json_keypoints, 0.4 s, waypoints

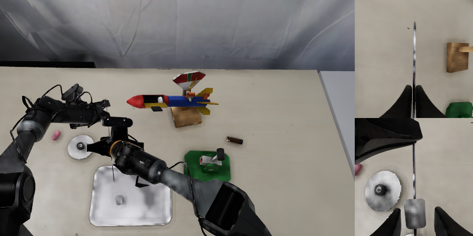R 343 164 131, 51 38 -77, 18 -92 -34, 32. L 436 190 139, 37 -54 -76, 15 -77 62, 2. Camera -4 -3 926, 48 -5 -88, -2 -100 4
{"right": {"points": [281.4, 118.8, 223.7, 338.5, 188.4, 140.1, 347.7, 140.1, 122.5]}, "left": {"points": [391.5, 255.3, 229.4, 437.1, 182.1, 145.3, 433.9, 198.6, 131.9]}}

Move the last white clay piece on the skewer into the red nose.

{"right": {"points": [284.9, 119.7, 227.8, 344.2, 186.1, 144.4, 351.8, 145.3, 129.1]}, "left": {"points": [391.5, 255.4, 229.3, 437.1, 182.8, 144.7, 434.0, 198.1, 132.3]}}
